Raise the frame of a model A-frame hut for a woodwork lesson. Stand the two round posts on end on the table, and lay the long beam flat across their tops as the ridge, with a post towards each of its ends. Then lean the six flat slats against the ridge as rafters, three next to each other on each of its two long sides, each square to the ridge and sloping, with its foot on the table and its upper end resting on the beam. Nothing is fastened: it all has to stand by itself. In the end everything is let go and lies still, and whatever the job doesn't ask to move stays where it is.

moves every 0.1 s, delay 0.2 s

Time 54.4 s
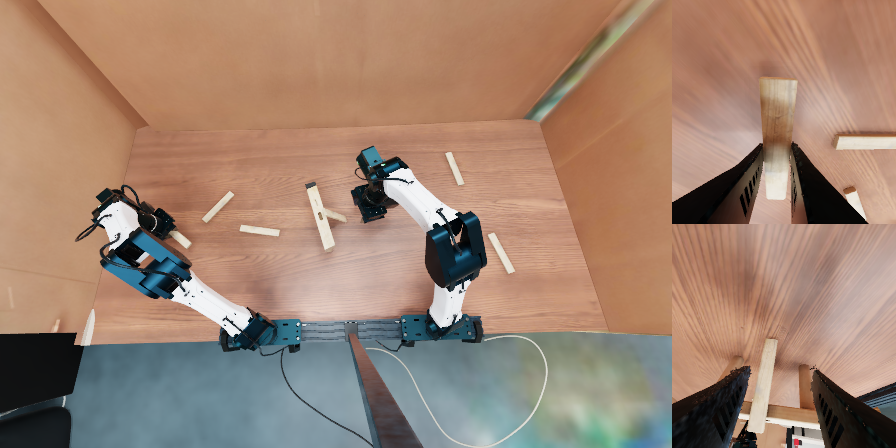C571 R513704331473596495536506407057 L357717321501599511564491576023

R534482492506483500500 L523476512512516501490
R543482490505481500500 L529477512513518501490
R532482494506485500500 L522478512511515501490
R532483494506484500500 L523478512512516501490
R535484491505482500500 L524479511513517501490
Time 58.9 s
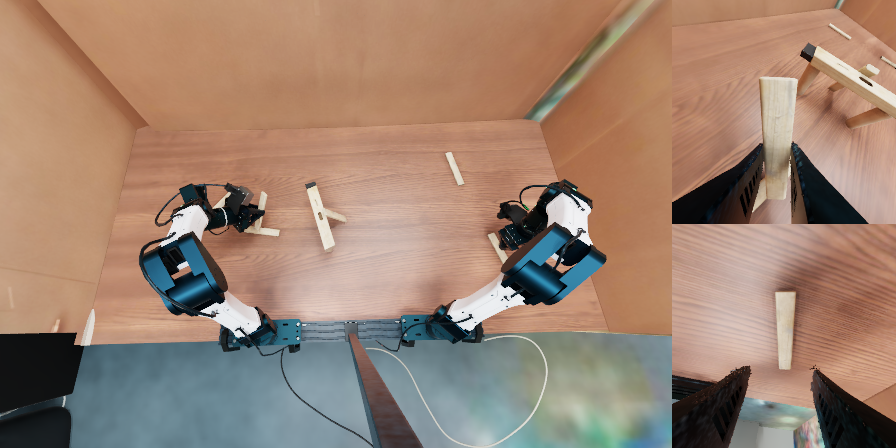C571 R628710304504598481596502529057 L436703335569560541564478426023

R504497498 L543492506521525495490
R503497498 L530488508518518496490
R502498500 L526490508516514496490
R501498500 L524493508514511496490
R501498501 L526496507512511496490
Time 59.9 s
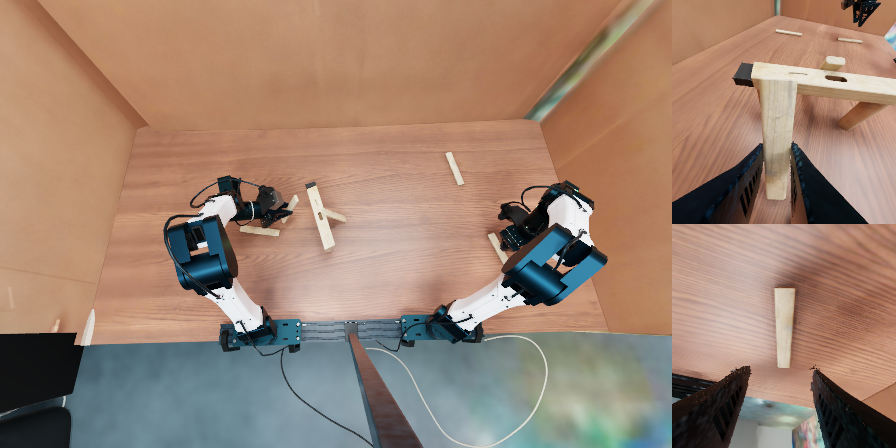C571 R629710303504598481595502530057 L457707337583550525531496405023

R501498501 L514498502503503496490
R501498501 L514499501503503496490
R501498501 L514499499501502495490
R501498501 L512499497500502495490
R501498501 L511498495499502495490
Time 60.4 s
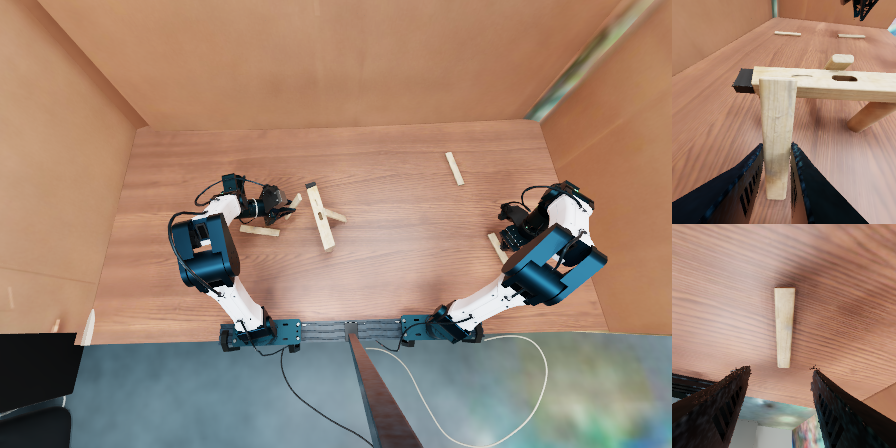C571 R629710303504598481595502530057 L459708339583550526529502404024

R501498501 L509497495500502495490
R501498501 L509496496500502496490
R501498501 L509496496500502496490
R501498501 L509496496500502496490
L507496496501502496490
L504497498501501497490
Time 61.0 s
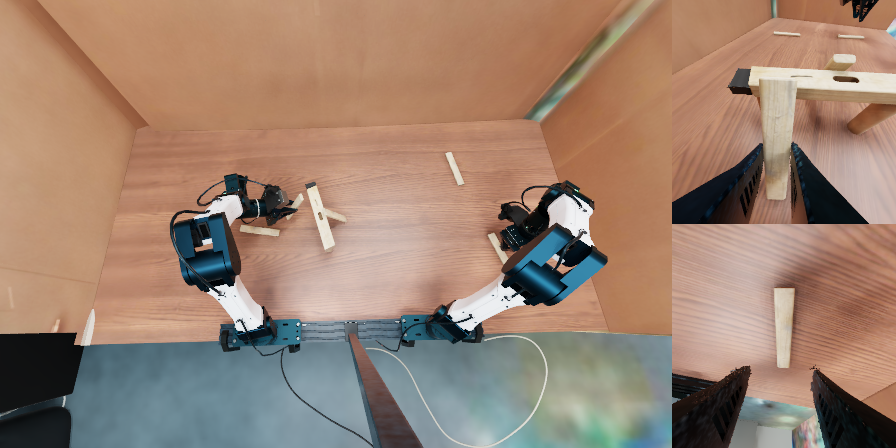C571 R629710303504598481595502530057 L461708339584549525528501404024

L502497499
L501498500
hold
hold
hold
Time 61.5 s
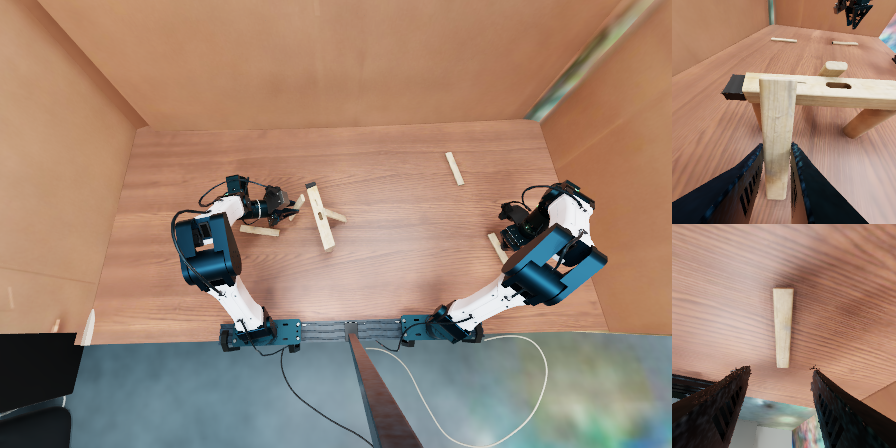C571 R629710304504598481595502530057 L462708338585546524527500404024

R500513499 L504501501
R500524499 L507502501
R497533495 L509503500
R492535489495500504500 L507502500499500499490
R491535489494500505500 L505503501
R491534489494500505500 L504504501
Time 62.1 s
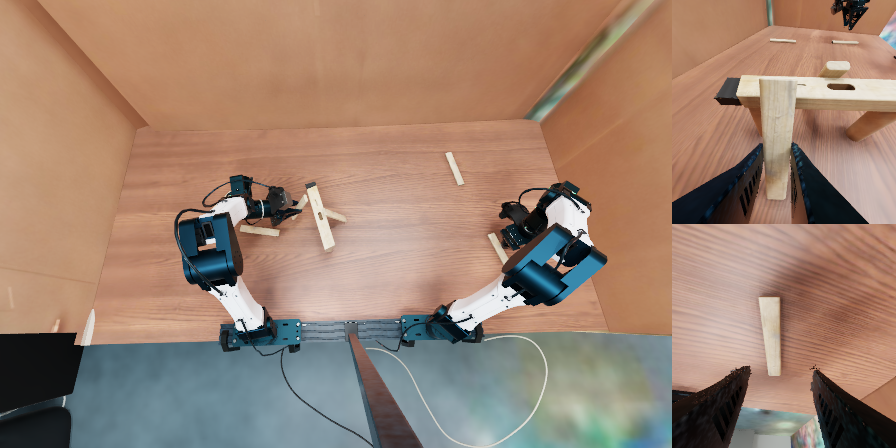C571 R632713306508599486595496530057 L464708339586545524526502404024

R490533489494500505500 L504506500
R489530489495500505500 L503507500
R490526489495500505500 L502506499497499500490
R489525489495500506500 L501505499497499500490
R490526490495500505500 L500504499
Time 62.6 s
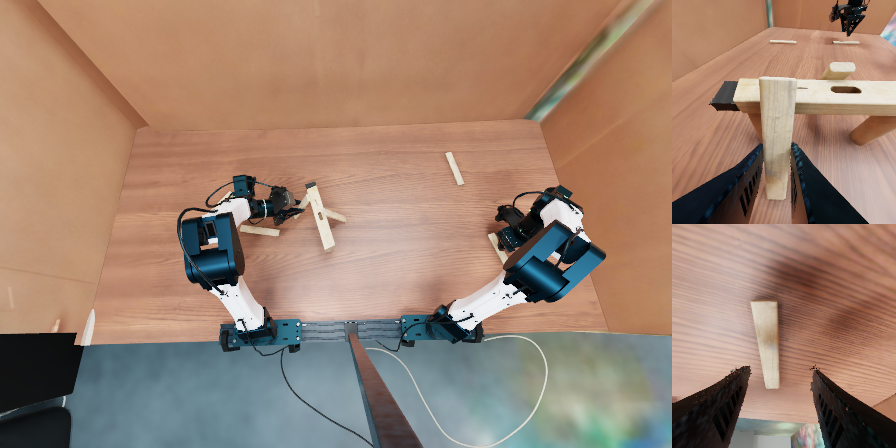C571 R632718306509599485595496529057 L466709339586545525526503404024

R489528490495500505500 L499504500
R488528489494500506500 L499504500
R488525489494499506500 L499504500
R489522489495499505500 L499502500
R489520490495499505500
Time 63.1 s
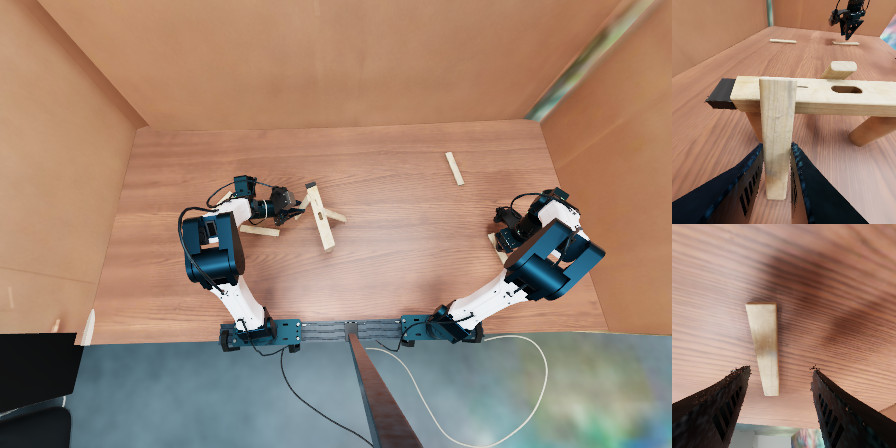C571 R632722306508598485596497529057 L466710339586545524527501404024

R489519490495500505500
R489518490495500505500
R489518490495500505500
R490515491496500504500
R494509495498500502500
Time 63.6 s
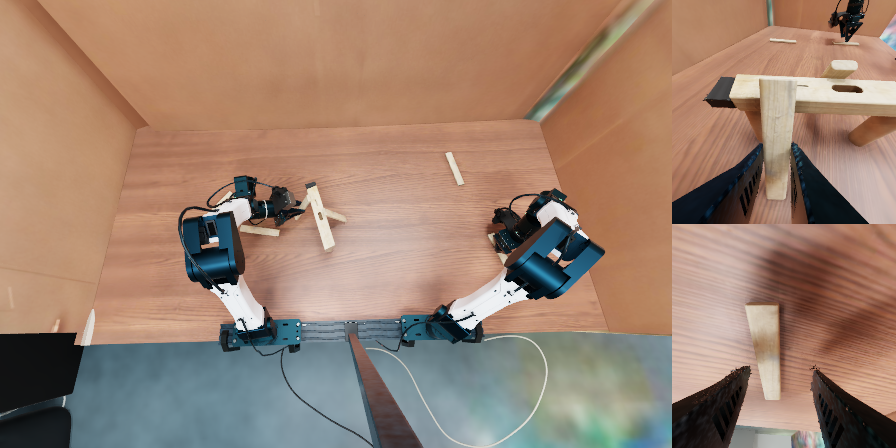C571 R632724305507598483596498529057 L467710339586545524527501404024

R498503499
hold
hold
R499501500500499500460 L500500500500500500526
R499501500500499500460 L500500500500500500525
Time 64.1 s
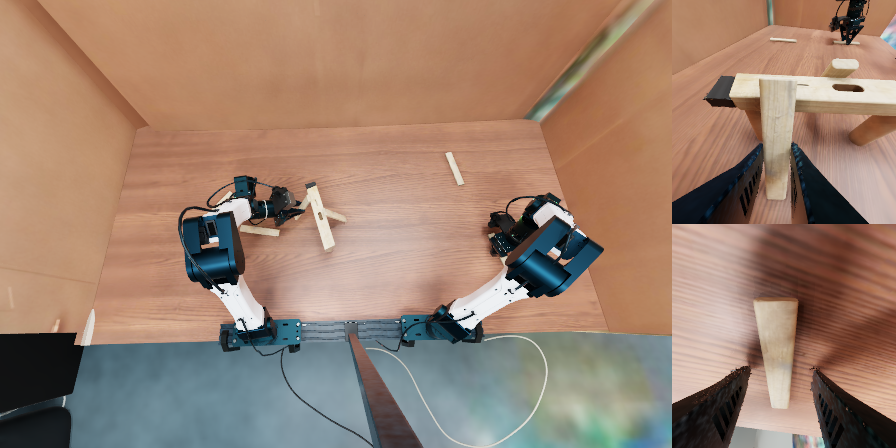C571 R630726303504598481596502529057 L466710339586545524527501404024

R499500500500500501466 L500500500500500500519
R499500501500500500477
R500500501500500500478
R500500501500500500478
hold
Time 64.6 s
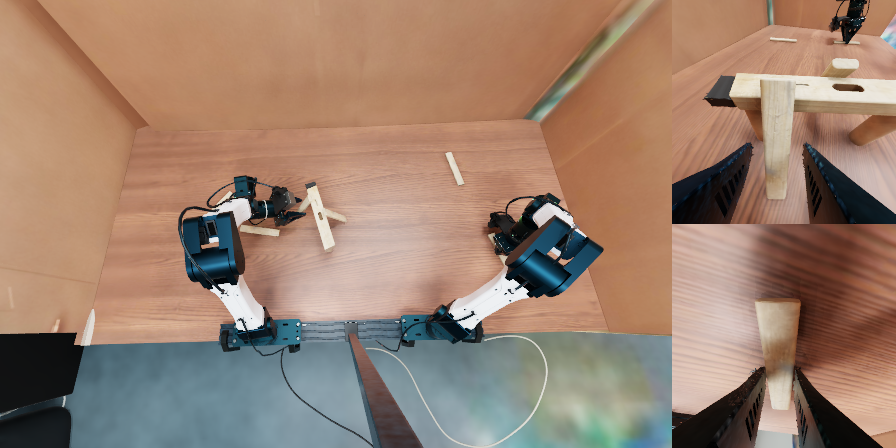C571 R630727303504598481596501529024 L466710339586545524527501404048

hold
R502493502501500499490 L495498499499498498500
R503486504503500498490 L490495497497497495500
R501472506505499497490 L482490494494494491500
R499457508506497497490 L473485493492492488500
R500456510507497497490 L478485495495493489500
R491458516510494499490 L482484498499497495500
R479463518511490503490 L485484497501501500500
R474468516510489505490 L484484502505502504500
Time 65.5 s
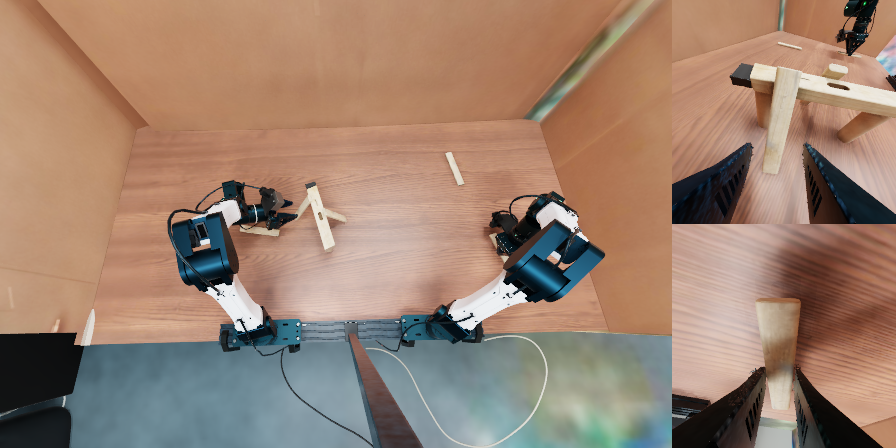C571 R628720301504598480595502531024 L459708336587541527535486407048

R468473515511488507490 L482485507510505510509
R461478511510486509490 L482488504509507515509
R458481509509486510490 L482490505510508517500
R456481510509486510490 L481491504510508519500
R455481511510486511490 L480490503510509520500
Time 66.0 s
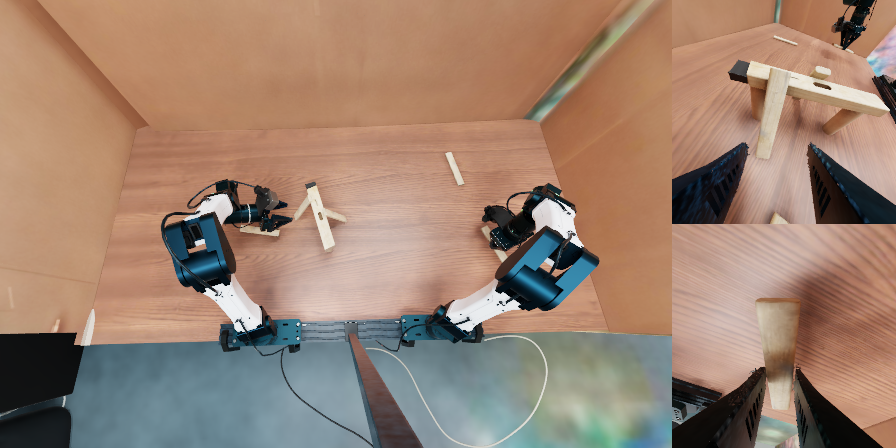C571 R619713305499599487590506542024 L456705333587545521532481407056

R457482510509487511490 L480489503509508520500
R456483510510486512490 L479487503510509520500
R453483509510486512490 L478486502510509521500
R455483508510486512490 L479486503510509520500
R454483509510486512490 L479486503509509520500
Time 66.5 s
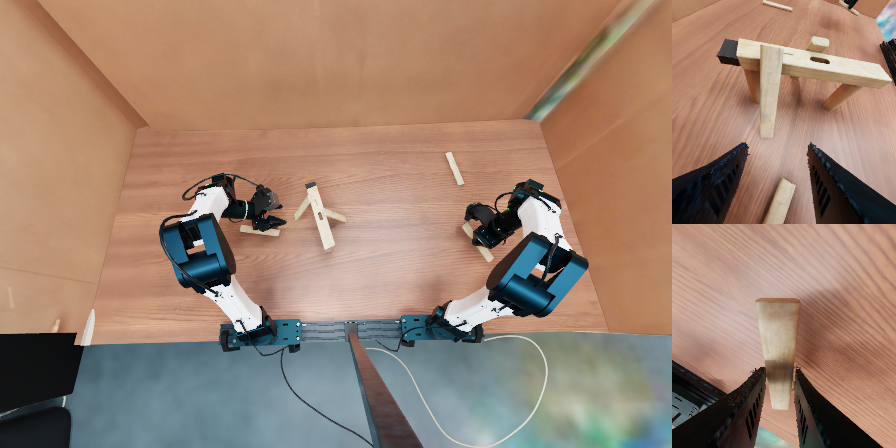C571 R602710308487599492578515560024 L451706331577563512525488404056

R453484509510486513490 L479486502508510521500
R454485508509487512490 L481486501508510519500
R453484507509487513490 L481486501508510520500
R452484507509487513490 L481486501508510521500
R454484506509487513490 L483486501507510519500
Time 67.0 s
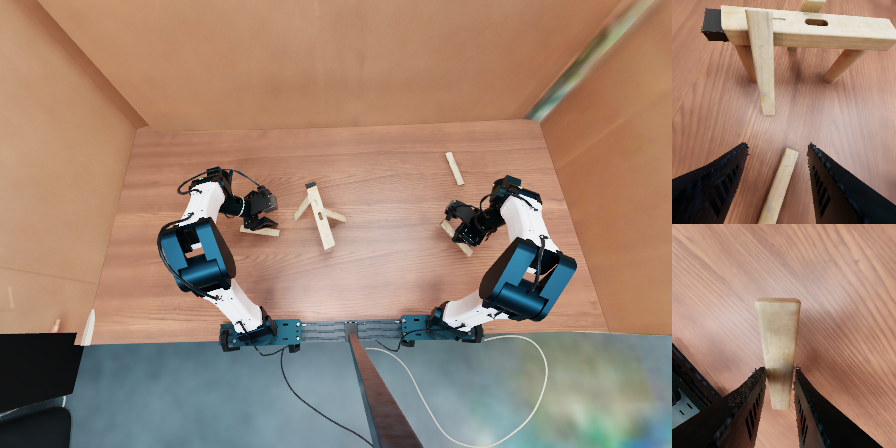C571 R585708311475597495563520575024 L445706329563577506517493402056

R453484506509487514490 L483486501507510520500
R452484506509487514490 L482487501506511520500
R454485506509488514490 L483487501506510519500
R453485506509487514490 L482487501506511520500
R452485507510487515490 L481487501506511520500
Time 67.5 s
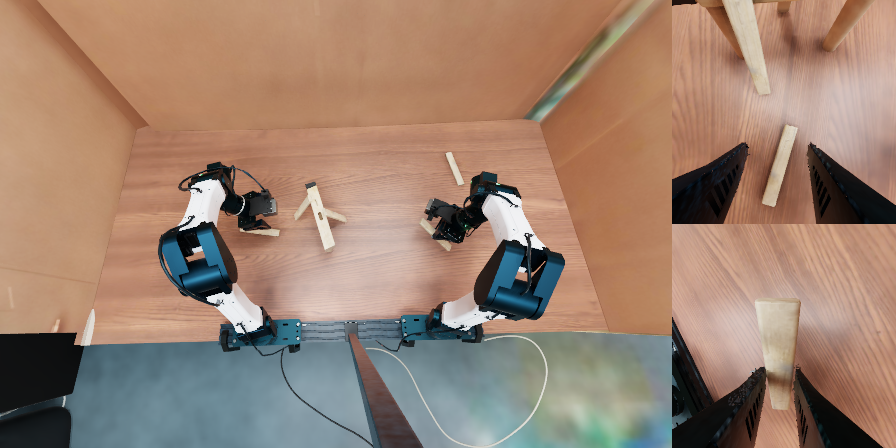C571 R568706313462592495545524586024 L439706327546589500508496400056

R454485507510488514490 L482486501506510519500
R453486507509488515490 L481487500506510520500
R452486506509487515490 L481488500506511520500
R454487506508487515490 L482490499505510519500
R453489506507487515490 L483496497503510518500
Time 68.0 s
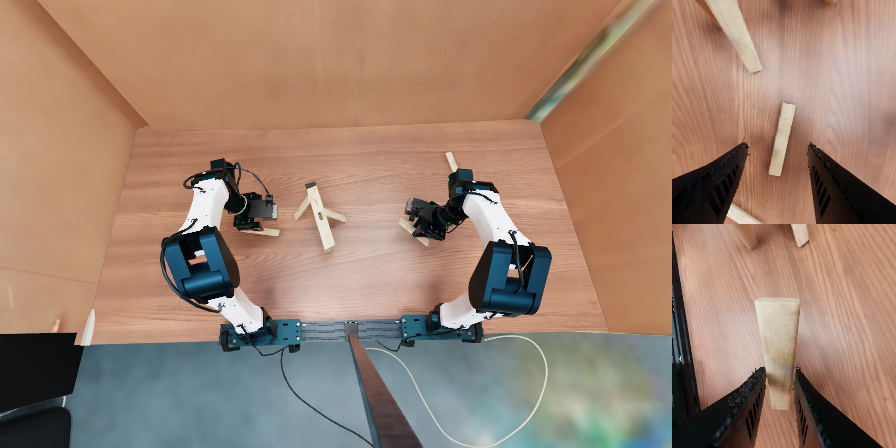C571 R552704315451587493526522594024 L434706325526597497498497400056

R452491507507487516490 L484501495503509518500
R455490508507488515490 L486502495503509516500
R454488509507488516490 L489501496503507513500
R452487511507487516490 L491502499503506510500
R454487512507487515490 L493502499503505507500
